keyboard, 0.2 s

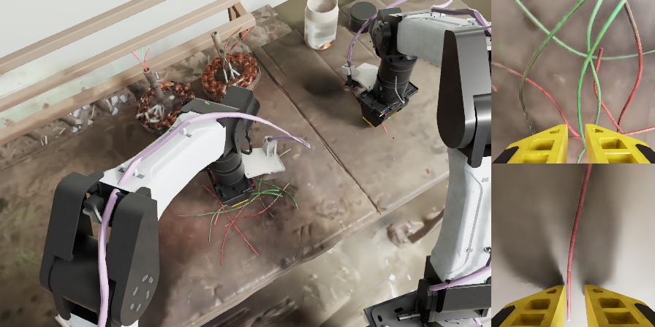R 216 700 465, 1 100 -2, 81 0 58, 14. L -92 678 296, 0 100 -1, 39 -1 -92, 12. Camera 714, -9 88 47, 99 10 0

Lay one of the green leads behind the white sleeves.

R> d1 r13 L> a1 f11 s1
